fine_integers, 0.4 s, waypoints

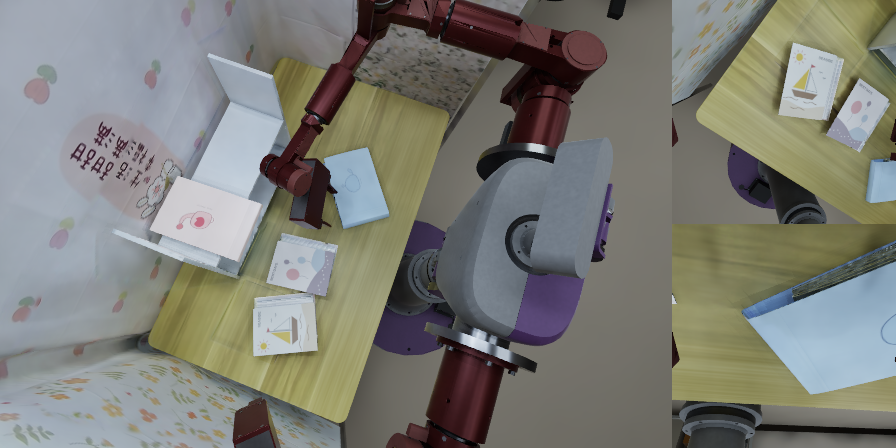R 359 -56 86, -38 -10 -92, 20 -98 3, 92. L 276 417 423, 27 -2 -96, 62 -76 19, 92. Camera 243 190 1043, 8 -21 -97, -93 -36 0
35864,-5605,8608,30017,2888,-6095,9200,27612,41665,42279,28217,10309,3726,9200

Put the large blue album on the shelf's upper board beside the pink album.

33693,-2704,6485,30282,2608,-6671,9200,27413,41574,42181,28206,10320,3717,9200
